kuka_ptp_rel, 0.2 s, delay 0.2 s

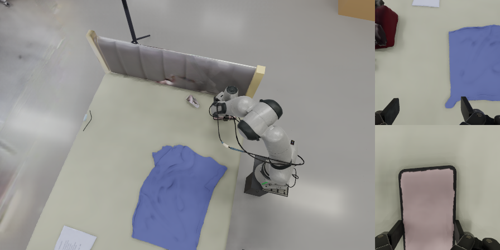R joints -11 30 -32 -133 37 154 -87, 340 -669 5, 0 0 -100, 23 -97 0, 77. L joints 7 -64 4 -163 -1 126 11, 346 351 385, 46 0 -89, -3 -100 -2, 89. Camera 417 149 1626, 9 -38 -92, -97 -24 0

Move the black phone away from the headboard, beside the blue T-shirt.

R: PTP_REL {A1 3.16, A2 -3.73, A3 -2.94, A4 -2.03, A5 -4.37, A6 -0.75, A7 3.79}
R: GRIP(37.0)
